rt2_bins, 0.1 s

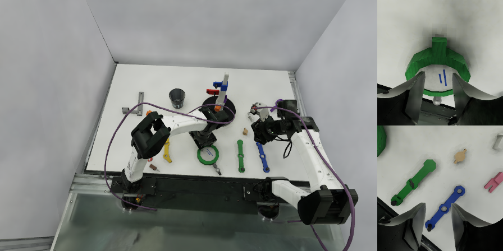R 224 -249 153, 36 37 -85, 72 -70 0, 38. L 202 -17 45, 10 7 -99, 56 -83 0, 40. Camera -159 42 930, 47 3 -88, 6 -100 0

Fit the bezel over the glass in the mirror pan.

0 128 128 128 128 128 128 149 132 131 128 128 129 128 148
